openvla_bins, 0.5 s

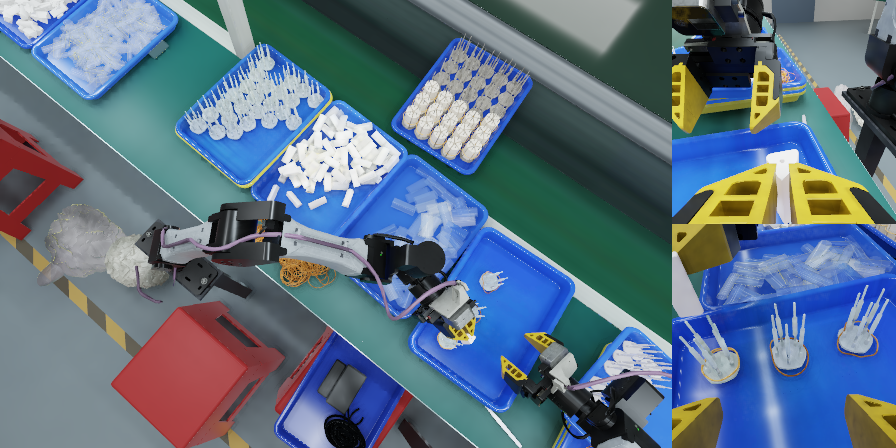R 352 244 789, -57 -56 60, 78 -61 18, 62. L 243 205 765, 65 76 -5, -75 63 -19, 5. Camera 947, 0 -26 -96

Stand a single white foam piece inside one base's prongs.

128 128 128 128 128 128 169 126 133 145 128 128 128 13
